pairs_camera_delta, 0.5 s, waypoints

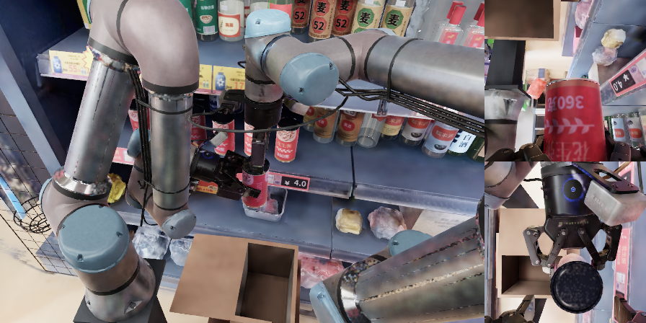R 43 -6 748, 0 74 67, 17 -66 73, 88. L 40 55 810, 93 32 16, 10 -67 73, 65. Camera 373, 0 -74 -67

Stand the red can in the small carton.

R: position x=+0 y=+0 z=+0 | L: position x=+7 y=-1 z=-6 rotation rx=-0.4 ry=+0.4 rz=+0.5 grip=-41
